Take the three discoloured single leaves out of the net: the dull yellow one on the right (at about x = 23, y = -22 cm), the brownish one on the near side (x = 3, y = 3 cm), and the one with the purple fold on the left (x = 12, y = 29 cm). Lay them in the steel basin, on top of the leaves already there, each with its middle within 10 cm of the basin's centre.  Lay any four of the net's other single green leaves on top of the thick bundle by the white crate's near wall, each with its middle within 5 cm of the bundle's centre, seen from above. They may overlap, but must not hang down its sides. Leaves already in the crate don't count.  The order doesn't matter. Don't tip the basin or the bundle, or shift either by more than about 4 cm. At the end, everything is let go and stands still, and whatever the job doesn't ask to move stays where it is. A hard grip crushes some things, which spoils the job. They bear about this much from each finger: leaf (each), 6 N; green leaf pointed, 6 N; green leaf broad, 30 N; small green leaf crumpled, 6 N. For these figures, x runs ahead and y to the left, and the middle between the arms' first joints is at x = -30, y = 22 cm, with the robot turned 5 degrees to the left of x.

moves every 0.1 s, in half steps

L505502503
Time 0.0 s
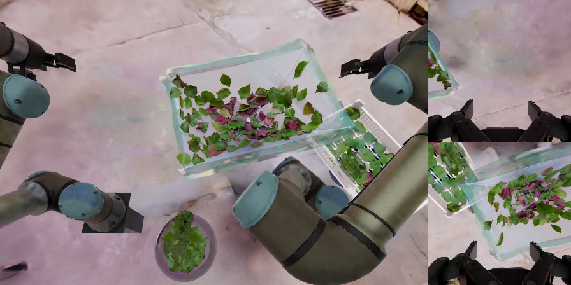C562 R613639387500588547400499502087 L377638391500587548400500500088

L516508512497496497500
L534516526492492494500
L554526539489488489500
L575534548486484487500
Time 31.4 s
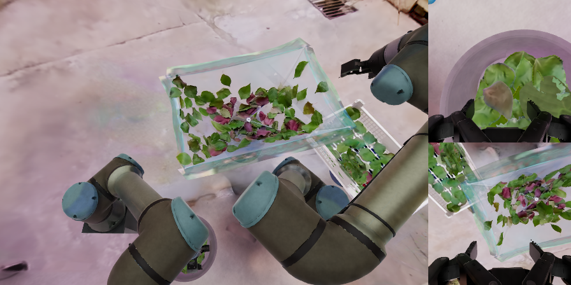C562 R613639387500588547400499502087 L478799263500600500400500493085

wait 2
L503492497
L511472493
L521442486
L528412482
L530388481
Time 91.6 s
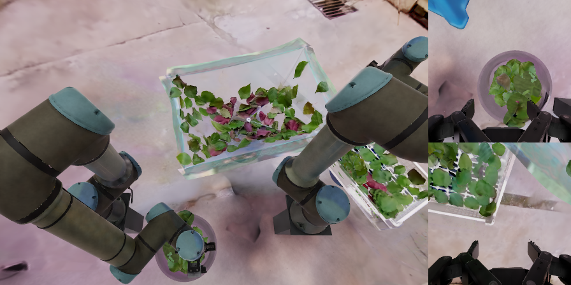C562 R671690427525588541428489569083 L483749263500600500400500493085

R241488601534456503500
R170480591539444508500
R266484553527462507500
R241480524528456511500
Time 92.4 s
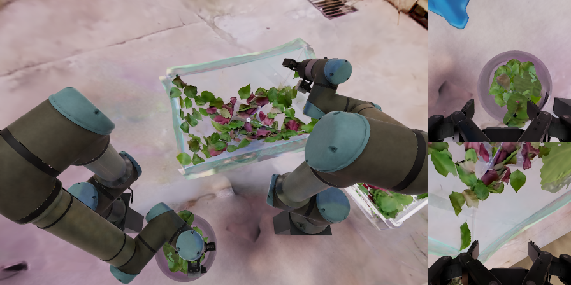C562 R576683437482566573408463510083 L483749263500600500400500493085

R273476425520456513500
R322480416516464512500
R357482416513470511500
R353482409514468513500
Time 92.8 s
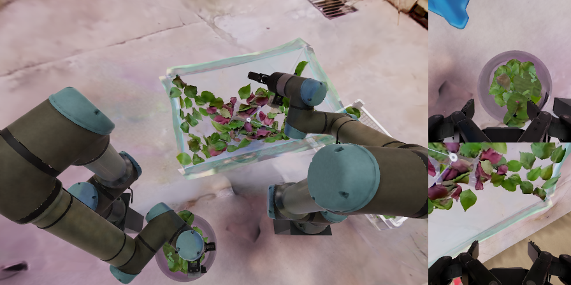C562 R540679421458555572412456483083 L483749263500600500400500493085

R437490457506486507500
R485498490
hold
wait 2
R502508508499500498500
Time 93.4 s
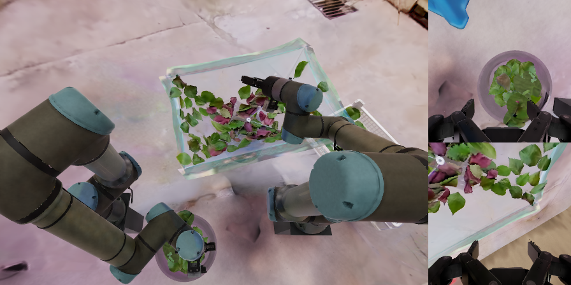C562 R535678417455553572414454479083 L483749263500600500400500493085

R508528529499502490500
R514556558499502482500
R519588584498504471500
R522620598499502465500
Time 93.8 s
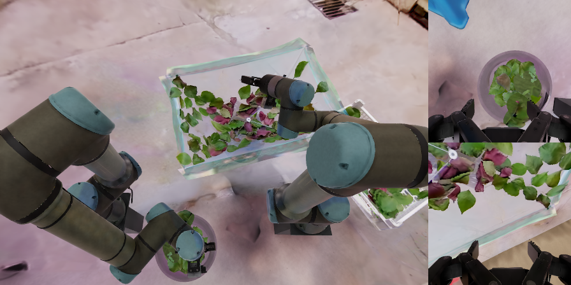C562 R538689428463559572408465481083 L483749263500600500400500493085

R523646601497502459500
R524666597497502457500
R521674585494502456500
R518672566495500458500
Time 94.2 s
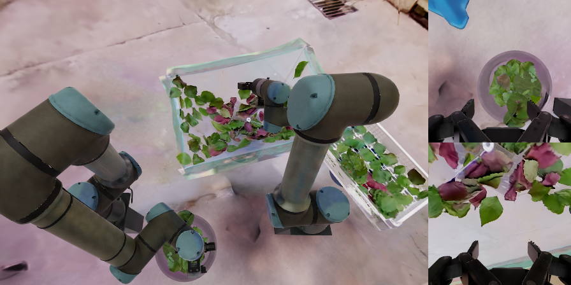C562 R542718445481568571402490483083 L483749263500600500400500493085

R513654546496498464500
R510624528497498472500
R507582517497500482500
R504538507497500490500
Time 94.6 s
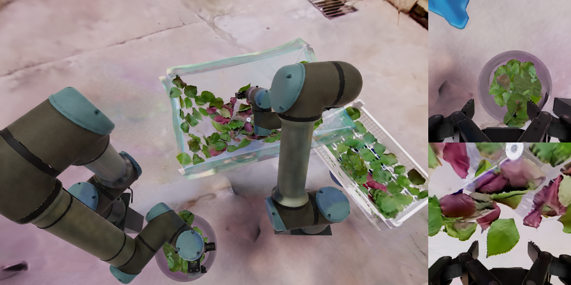C562 R544738450491572569402505482083 L483749263500600500400500493085

R501510502
hold
hold
hold
R497512513
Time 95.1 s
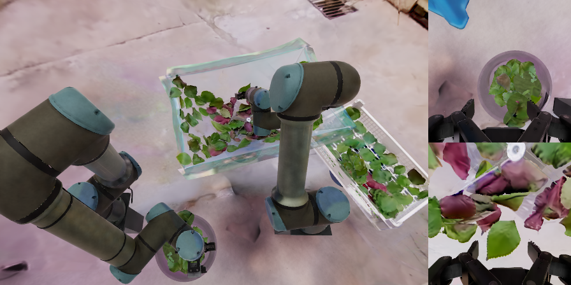C562 R544739450492572569402507482083 L483749263500600500400500493085

R495536536
R494548545
R496534530
R498512509
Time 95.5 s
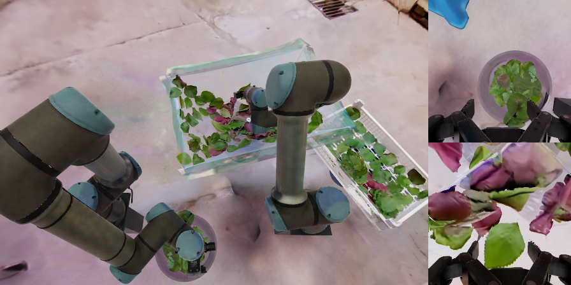C562 R543745456492572569402507482083 L483749263500600500400500493085

hold
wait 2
R500502500502500499493
R500502500502500499493
R500502500500500500493
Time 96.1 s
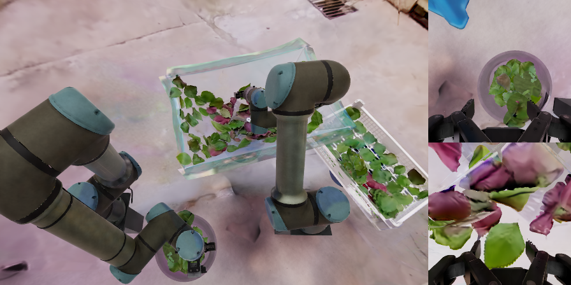C562 R543745456492571570402507482076 L483749263500600500400500493085

hold
hold
R501494502
R501496502
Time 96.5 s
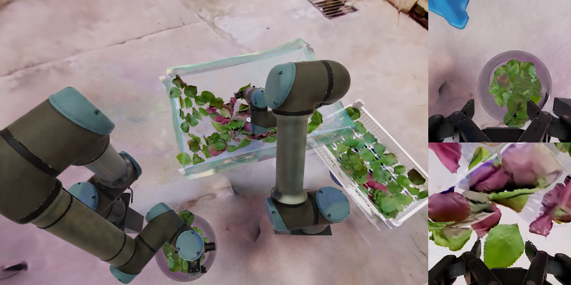C562 R543746456492572569402507482076 L483749263500600500400500493085

hold
hold
hold
R500500500500500500506
R500500500500500500506
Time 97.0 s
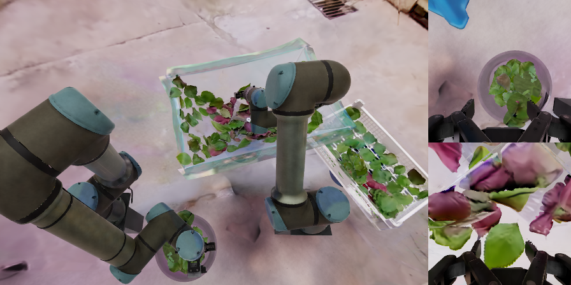C562 R543745456492572569402507482076 L483749263500600500400500493085

hold
hold
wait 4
R500500500500500500492
R500500500500500500492
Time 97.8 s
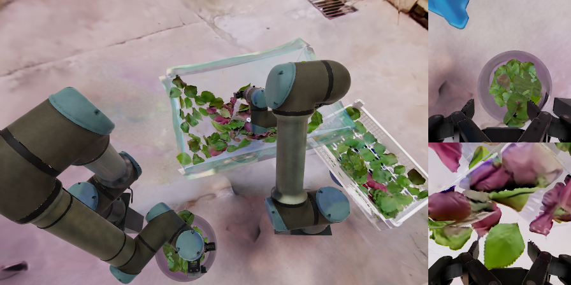C562 R543745456492572569402507482082 L483749263500600500400500493085

hold
hold
hold
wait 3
R500500500500500500506
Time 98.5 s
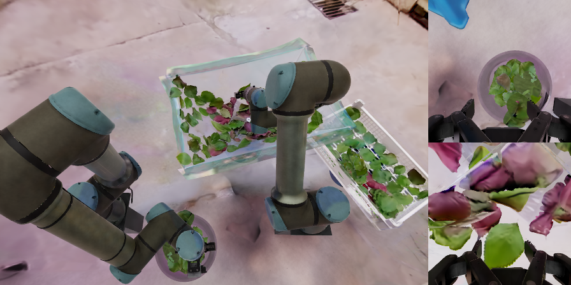C562 R543745456492572569402507482073 L483749263500600500400500493085

R500500500500500500506
hold
hold
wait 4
R500500500500500500495
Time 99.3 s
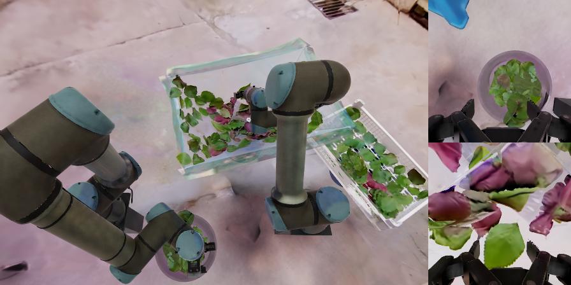C562 R543745456492572569402507482080 L483749263500600500400500493085

R500500500500500500495
hold
hold
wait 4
R500500500500500500495
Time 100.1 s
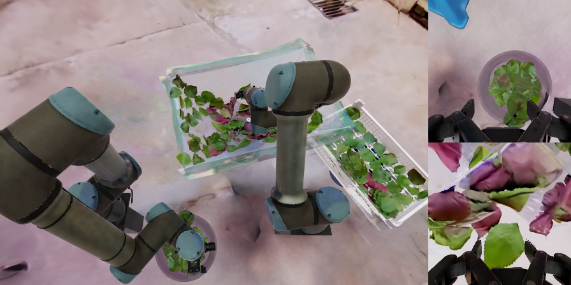C562 R543745456492572569402507482074 L483749263500600500400500493085

R500500500500500500495
hold
hold
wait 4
R500484500
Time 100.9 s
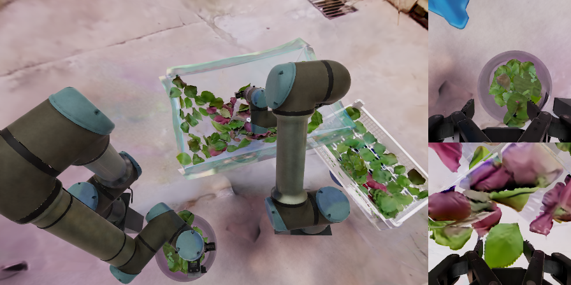C562 R543745456492572569402507482070 L483749263500600500400500493085

R499454502
R499440504
R499460502
R500488500
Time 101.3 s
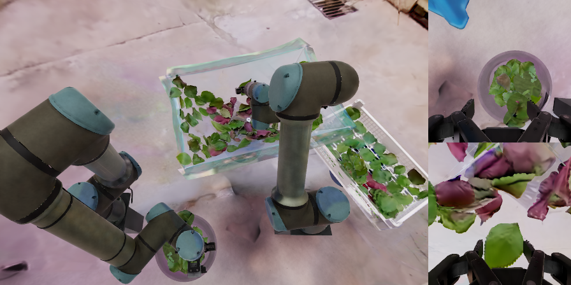C562 R543737457492572569402507482070 L483749263500600500400500493085

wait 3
R509488502
R536452509501508502500
R577402517501516502500
R616352516503524503500
